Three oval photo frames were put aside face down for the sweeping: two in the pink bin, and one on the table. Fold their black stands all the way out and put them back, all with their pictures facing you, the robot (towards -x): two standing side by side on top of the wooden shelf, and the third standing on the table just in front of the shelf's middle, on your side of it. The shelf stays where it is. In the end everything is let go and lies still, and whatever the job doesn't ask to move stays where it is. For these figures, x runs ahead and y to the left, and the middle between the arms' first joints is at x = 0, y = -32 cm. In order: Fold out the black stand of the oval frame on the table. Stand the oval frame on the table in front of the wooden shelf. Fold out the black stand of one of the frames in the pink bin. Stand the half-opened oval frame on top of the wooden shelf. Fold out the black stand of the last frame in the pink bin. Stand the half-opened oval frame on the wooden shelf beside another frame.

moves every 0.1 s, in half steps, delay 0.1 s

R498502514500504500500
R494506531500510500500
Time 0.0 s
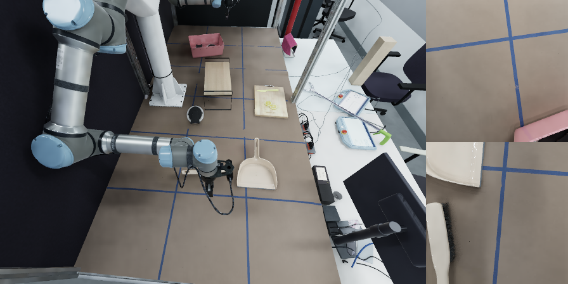C556 R494704327503600502501502400087 L536695738500600505478505403087

R487512566500520500476
R481518599500530502476
R473526643500542502476
R468534676500552502490
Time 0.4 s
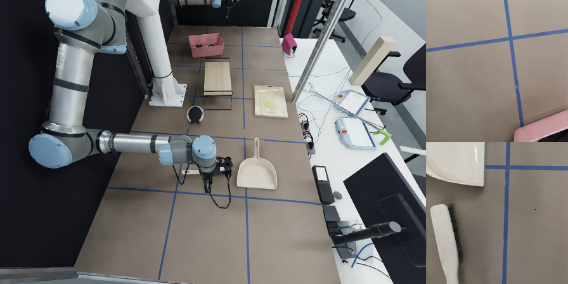C556 R493705334503600502494502400080 L536695738500600505478505403087

R463538701500560502491
R461540715500564502500
R458540724502566502500
R457540726502568502500
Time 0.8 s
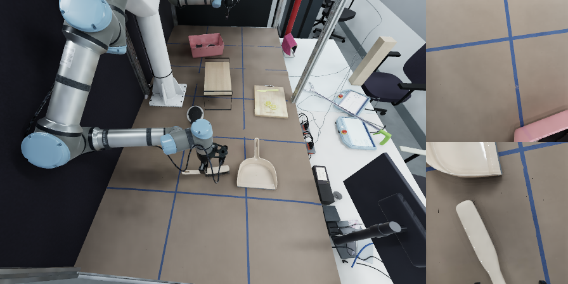C556 R489710356503600501470501405063 L536695738500600505478505403087

R456540722502566502500
R457538718502566502500
R457540718500566502500
R456540720500566502500
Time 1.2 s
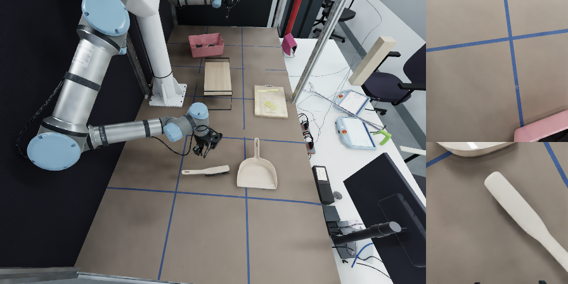C556 R484715383502600500445501417063 L536695738500600505478505403087

R459540726500566502500
R457540728500568502500
R455540730502568500500
R455540730502568500500
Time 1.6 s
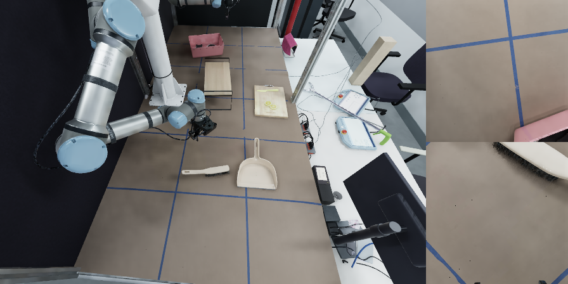C556 R480720409501600500424501435063 L536695738500600505478505403087

R457540726502568500500
R456540720502566502500
R456540720500566502500
R456540722500566502500
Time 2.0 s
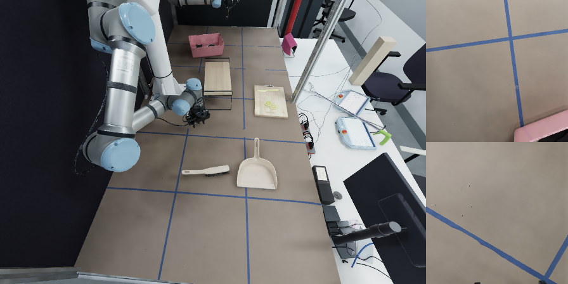C556 R475725436501600500409501459063 L536695738500600505478505403087

R459544712500558502500
R459552701500552502500
R464562677500538502500
R467570658500528502500
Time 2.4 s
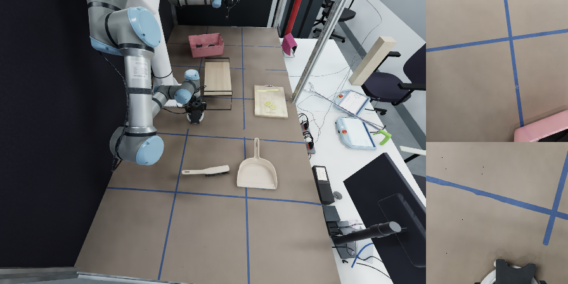C556 R470730462500600500401500483063 L536695738500600505478505403087

R473570629500516500500
R479568608500510500500
R483558581
R486546562
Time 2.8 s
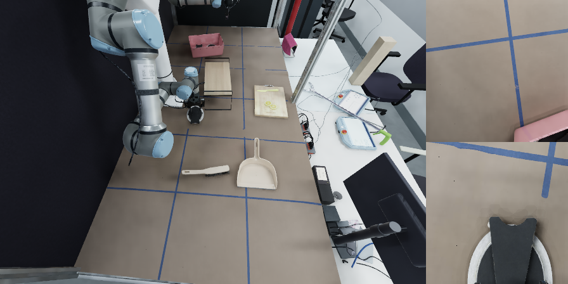C556 R467739478500600500400500492063 L536695738500600505478505403087

R490530542
R493518525
R496510515
R497506506
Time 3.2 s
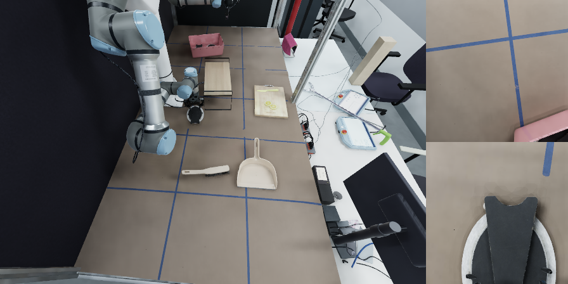C556 R466743484500600500400500493063 L536695738500600505478505403087

R499504504
hold
hold
hold
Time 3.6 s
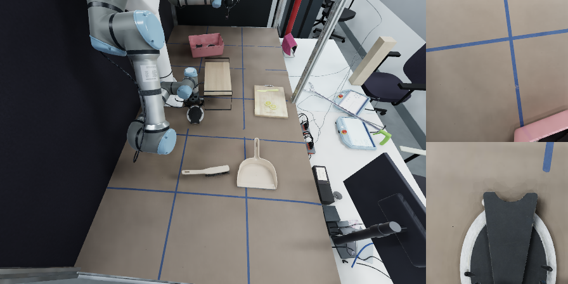C556 R466744485500600500400500493063 L536695738500600505478505403087

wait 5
R500500498
R500502498
R500504498
R500506500
R500508500
R500510500500502500500
R500510498
R500510498
R500510498
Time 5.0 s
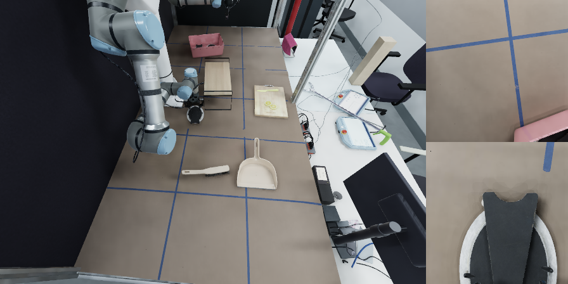C556 R466744485500600500400500493063 L536695738500600505478505403087

R500512500500502500500
R498512500
R498512500
R498512500500504500500
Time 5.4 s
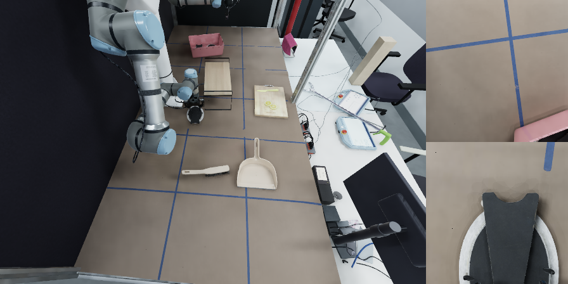C556 R466745485500600500400500494063 L536695738500600505478505403087

R498510500
R498510500
R498510500
R498510500
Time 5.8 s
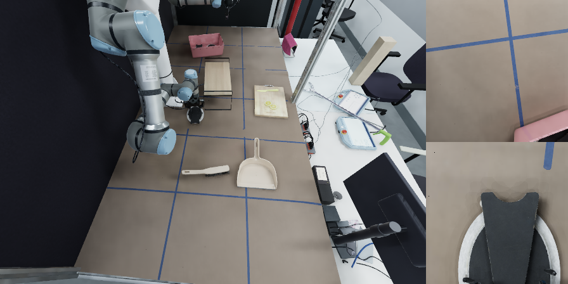C556 R466746485500600500400500496063 L536695738500600505478505403087

R498512500
R498512500
R498510500
R496510501
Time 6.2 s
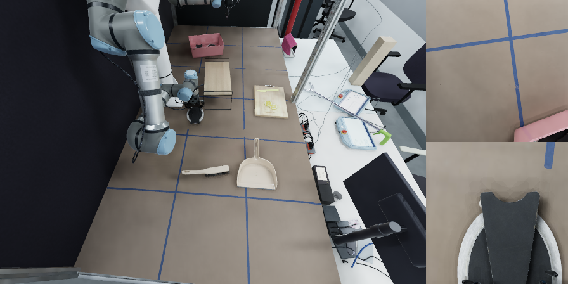C556 R466747484500600500400500496063 L536695738500600505478505403087

R496510501
R496508501
R498508500
R498510500
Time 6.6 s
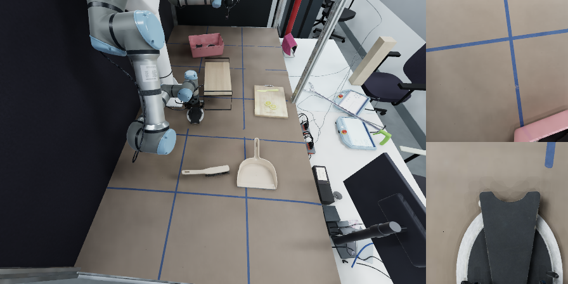C556 R466748484500600500400500496063 L536695738500600505478505403087

R498508500
R498508500
R498508500
R498508500
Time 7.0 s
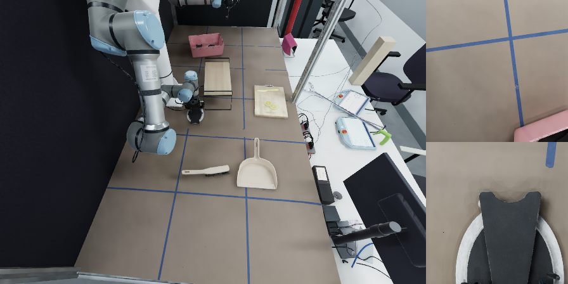C556 R466749484500600500400500496063 L536695738500600505478505403087

R498508500
R498508500
R498508500
R498508500
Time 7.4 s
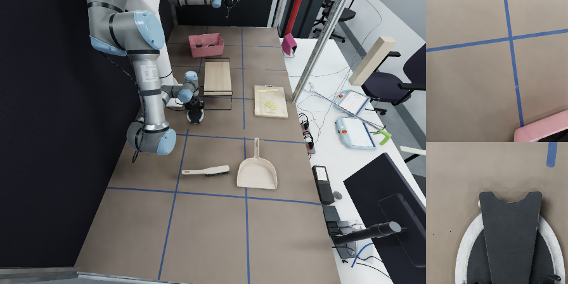C556 R466749484500600500400500496063 L536695738500600505478505403087

R496508503
R496508503
R496508503
R498508502
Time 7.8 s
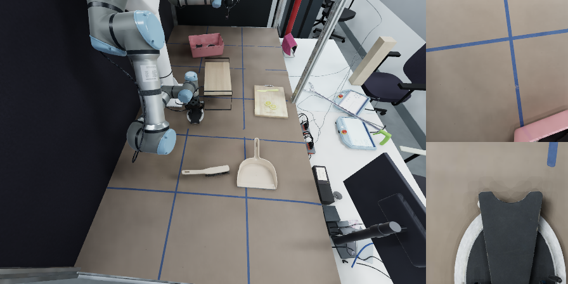C556 R466750484500600500400500496063 L536695738500600505478505403087

R498508502
R498508502
R498508502
R498508502
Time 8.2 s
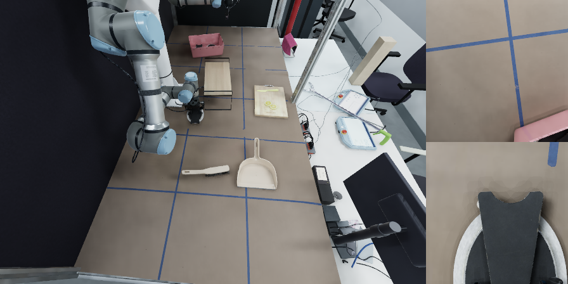C556 R466751484500600500400500496063 L536695738500600505478505403087

R498508502
R498506502
R498506502
R499506504
